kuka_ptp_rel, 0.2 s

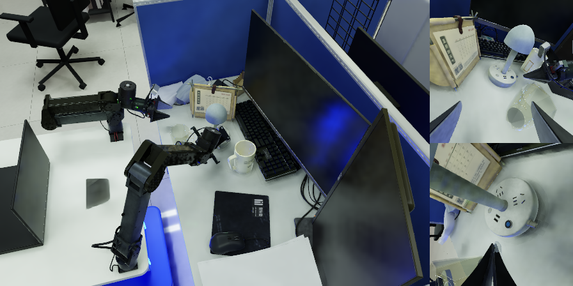R joints 40 116 72 4 -24 33, 360 86 71, 26 76 -59, 40 -64 -65, 0. L joints -2 1 1 -10 16 -18, 233 243 120, 92 -33 -22, -23 -90 37, 89. Camera 178 -733 1075, 16 62 -77, 97 -25 0

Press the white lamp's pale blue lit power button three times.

R: PTP_REL {A1 -0.17, A2 3.94, A3 4.97, A4 -0.94, A5 -1.71, A6 -1.28}
